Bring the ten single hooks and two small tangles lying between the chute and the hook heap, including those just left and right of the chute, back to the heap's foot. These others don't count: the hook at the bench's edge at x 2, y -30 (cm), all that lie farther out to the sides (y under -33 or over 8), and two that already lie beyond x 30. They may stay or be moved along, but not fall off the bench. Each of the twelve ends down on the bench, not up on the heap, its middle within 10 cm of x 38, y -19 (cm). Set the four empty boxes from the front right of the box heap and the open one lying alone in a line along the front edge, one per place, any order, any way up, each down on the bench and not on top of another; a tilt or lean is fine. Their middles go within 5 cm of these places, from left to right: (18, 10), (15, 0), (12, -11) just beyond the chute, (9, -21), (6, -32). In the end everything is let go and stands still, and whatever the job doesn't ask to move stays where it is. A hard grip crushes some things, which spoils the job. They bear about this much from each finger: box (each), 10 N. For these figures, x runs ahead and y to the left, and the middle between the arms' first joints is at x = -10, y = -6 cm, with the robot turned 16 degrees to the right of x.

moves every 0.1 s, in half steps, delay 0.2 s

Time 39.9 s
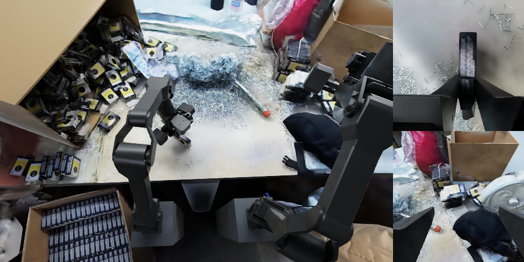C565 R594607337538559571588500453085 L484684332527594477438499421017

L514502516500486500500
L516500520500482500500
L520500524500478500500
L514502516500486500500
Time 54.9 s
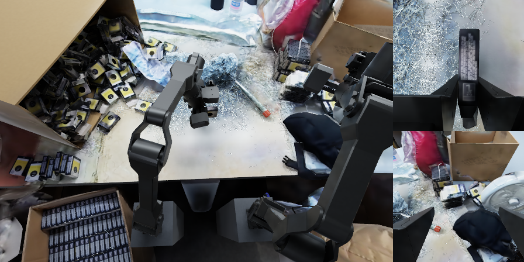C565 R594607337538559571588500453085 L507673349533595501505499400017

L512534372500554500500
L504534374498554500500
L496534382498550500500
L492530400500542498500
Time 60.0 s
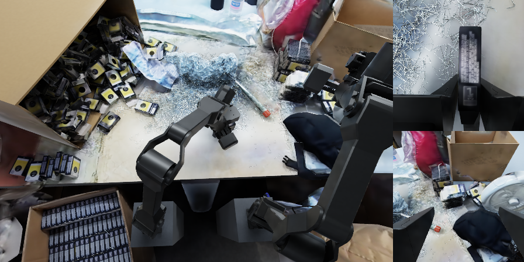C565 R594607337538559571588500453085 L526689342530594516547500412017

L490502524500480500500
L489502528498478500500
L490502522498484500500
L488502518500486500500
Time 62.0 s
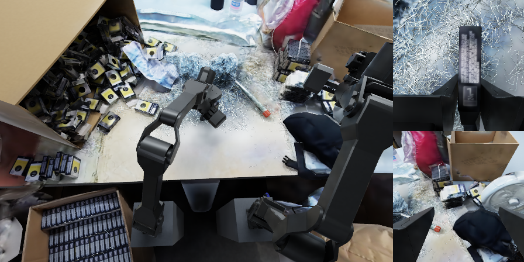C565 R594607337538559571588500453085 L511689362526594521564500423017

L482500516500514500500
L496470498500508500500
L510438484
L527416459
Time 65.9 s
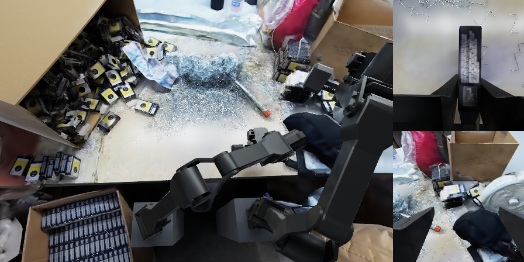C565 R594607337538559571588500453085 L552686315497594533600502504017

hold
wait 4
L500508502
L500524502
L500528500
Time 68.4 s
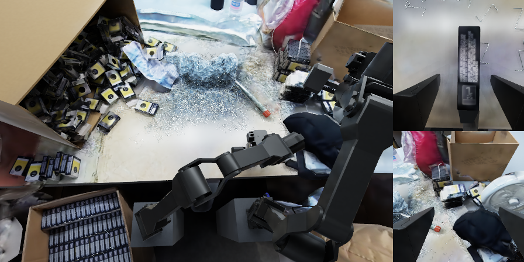C565 R594607337538559571588500453085 L552686315496594533600502504065

L500426500
L500476500
hold
hold
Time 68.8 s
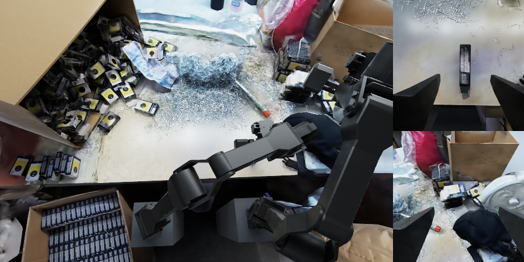C565 R594607337538559571588500453085 L553672315497594533600502504065

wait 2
L496500508500496500500
L483502528500490500500
L461504559500480500500
L438508587500470500500
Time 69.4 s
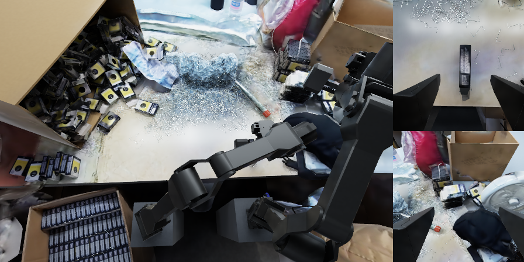C565 R594607337538559571588500453085 L552672316496594533600502506065

L416510606500462500500
L394512618500454500500
L368514622500450500500
L348514621502446500500
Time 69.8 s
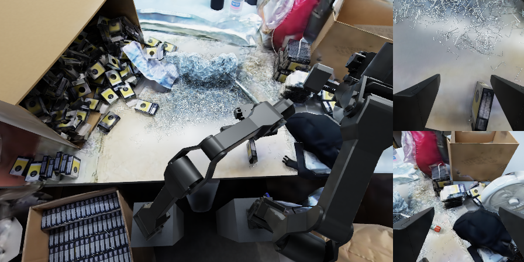C565 R594607337538559571588500453085 L535674337488594531595502531065

L330514611500444500500
L316516599500442500500
L307516582500442500500
L305516562500444500500
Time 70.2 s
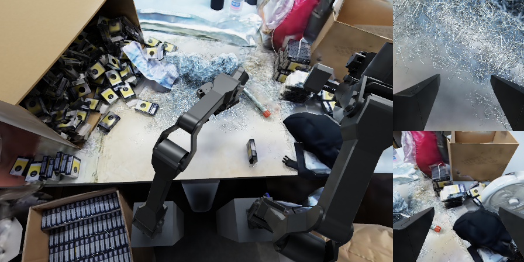C565 R594607337538559571588500453085 L502677359476594524576502565065

L313512543502446500500
L326512525502452500500
L346512511500458500500
L372510500500466500500
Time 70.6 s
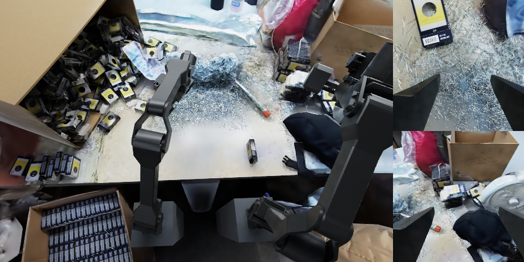C565 R594607337538559571588500453085 L465680368469594514546502589065

L408506496500474498500
L446504497500484500500
L480502498
hold
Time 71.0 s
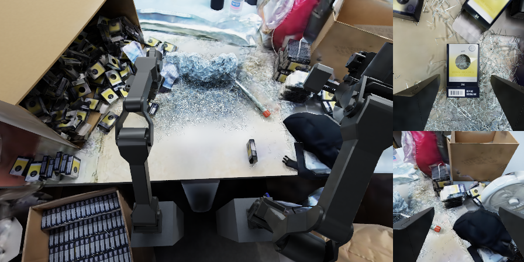C565 R594607337538559571588500453085 L446681368467594508530502595065

hold
hold
hold
hold
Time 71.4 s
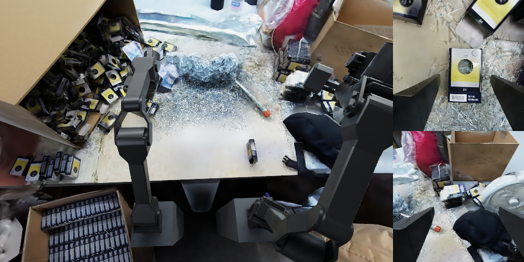C565 R594607337538559571588500453085 L445682368467594508528502596065

L494520504
L484556510500502500500
L480566510
L488542502
L498510500
hold
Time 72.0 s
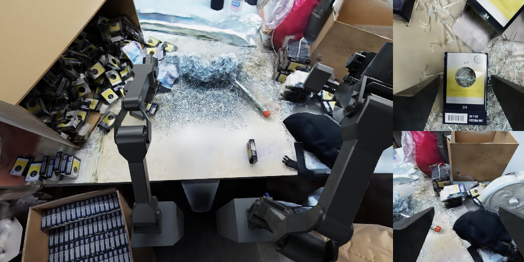C565 R594607337538559571588500453085 L442691369467594508529502596065

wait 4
L500500500500500500487
L500500500500500500487
hold
hold
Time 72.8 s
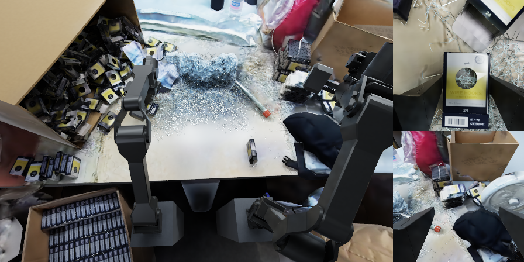C565 R594607337538559571588500453085 L442691369467594508529502596053

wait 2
L502488500
L504476500
L506464498
L508460496
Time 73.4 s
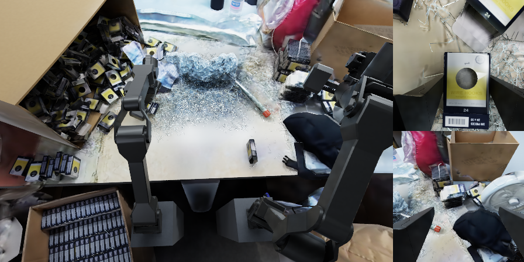C565 R594607337538559571588500453085 L442689369467594508529502596053

L510450496
L512444496
L508466496
L502490498
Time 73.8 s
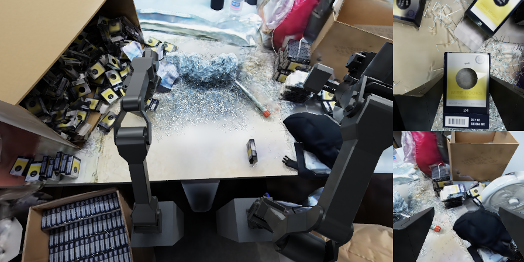C565 R594607337538559571588500453085 L444680368467594508529502596053

hold
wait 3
L510502500500504500500
L544504497500514500500
L588504490500528500500
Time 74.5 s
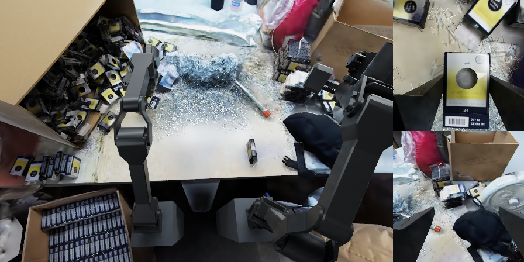C565 R594607337538559571588500453085 L445678368467594508529502596053

L632504482500542500500
L659510465498552500500
L677512445498560500500
L683514421500566500500
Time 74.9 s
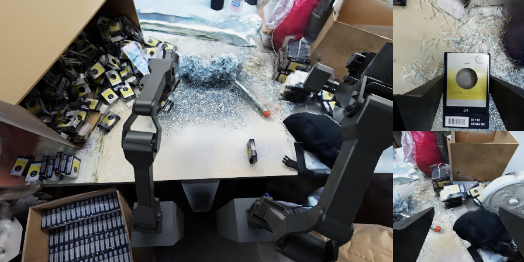C565 R594607337538559571588500453085 L468679364470594516553502585053

L676518399500568500500
L664518381500570500500
L642520371500568500500
L616520368500562500500
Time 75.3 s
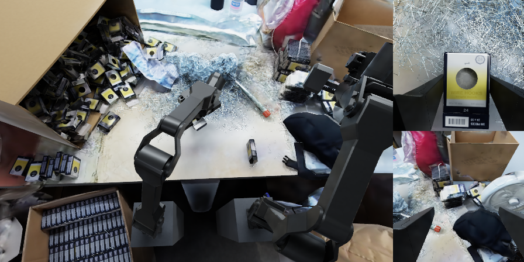C565 R594607337538559571588500453085 L503683345481594527586502551053

L588520376500556500500
L564518393500548500500
L543512419500536500500
L521508450500520500500
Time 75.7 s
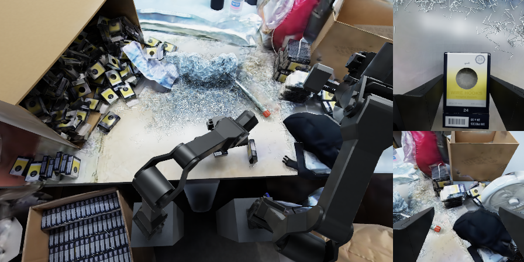C565 R594607337538559571588500453085 L522686321493594533599502513053

L508504482500508500500
hold
hold
hold
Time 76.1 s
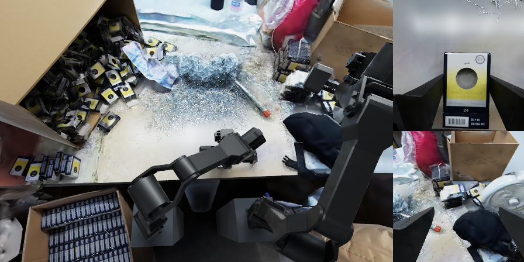C565 R594607337538559571588500453085 L525687315496594533600502505053

hold
L500508500
L500524500
L500528498
L500518498
L500504500
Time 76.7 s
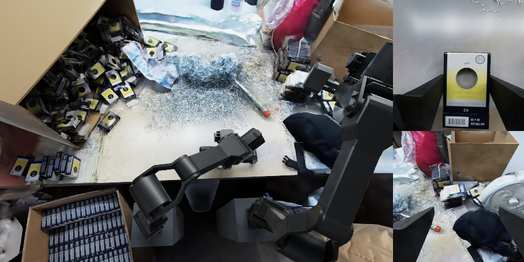C565 R594607337538559571588500453085 L525691315496594533600502505053

hold
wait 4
L500500500500500500513
L500500498500500500513
L500502500500500500507
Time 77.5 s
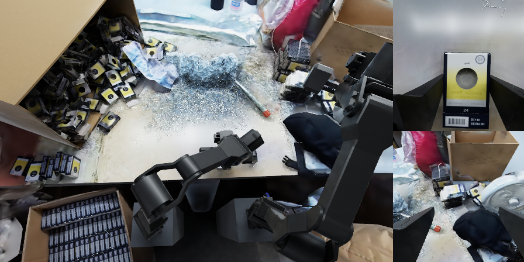C565 R594607337538559571588500453085 L525691315496594533600502505059

hold
hold
hold
hold
